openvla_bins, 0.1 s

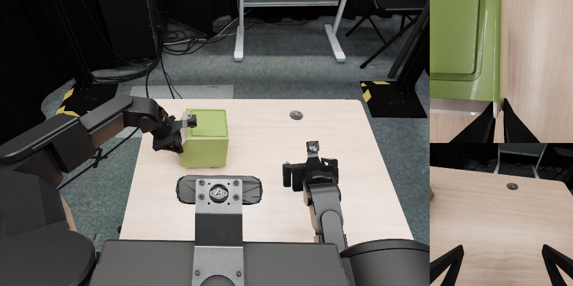R 249 57 892, 3 -38 92, 99 -10 -7, 93. L -105 18 957, 43 56 71, 6 77 -64, 8. Camera 846, -3 -64 -77

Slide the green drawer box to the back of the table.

129 127 128 123 134 117 227 135 128 127 128 120 116 0
